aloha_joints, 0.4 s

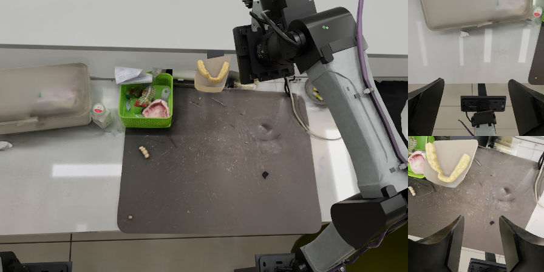R joints 21 102 113 -72 4 8, 369 -174 262, 47 12 -87, 22 -98 -1, 47. L joints 10 85 111 -87 6 9, 275 350 323, 49 -1 -87, 0 -100 2, 87. Camera 0 0 853, 37 -11 -92, -4 -99 10
[0.180, 1.484, 1.938, -1.522, 0.101, 0.153, 1.00, 0.370, 1.782, 1.970, -1.252, 0.062, 0.134, 0.55]

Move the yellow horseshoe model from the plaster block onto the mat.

[0.180, 1.484, 1.938, -1.522, 0.101, 0.153, 1.00, 0.463, 1.945, 2.133, -1.197, 0.103, 0.167, 0.46]
